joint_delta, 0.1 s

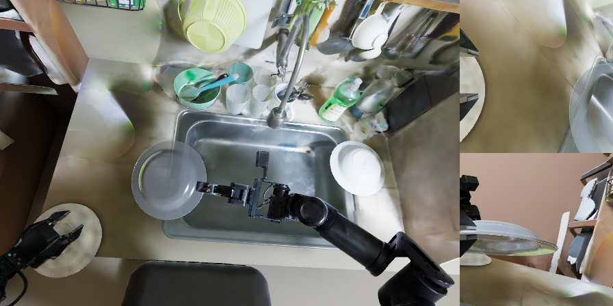R joints -31 -54 62 -109 -117 28 21, 336 6 143, 10 100 -1, 26 -3 -97, 4. L joints 60 11 36 -154 -14 27 -55, 224 333 83, 65 -27 -71, -63 -72 -30, 41. Camera 150 3 847, 38 -8 -92, 7 -99 12

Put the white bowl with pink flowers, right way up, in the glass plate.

R500500500500500500500496 L570461546549512308544499
